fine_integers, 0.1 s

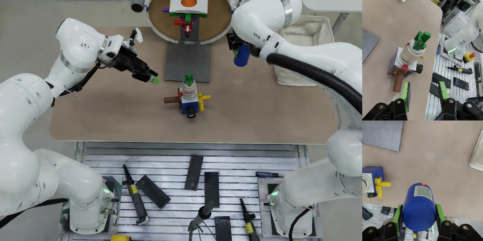R 426 -176 293, 0 0 -100, 22 -98 0, 51. L 348 132 242, -15 -80 -58, -84 -21 51, 47. Camera -245 18 1165, 42 2 -91, 2 -100 -1
42608,-17624,29344,31218,3427,-35,5148,34808,13200,24161,19012,-11406,4040,4673

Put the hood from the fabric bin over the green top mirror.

41867,-15098,29803,31168,4013,-24,1188,34809,13569,24159,18363,-11819,5006,4658
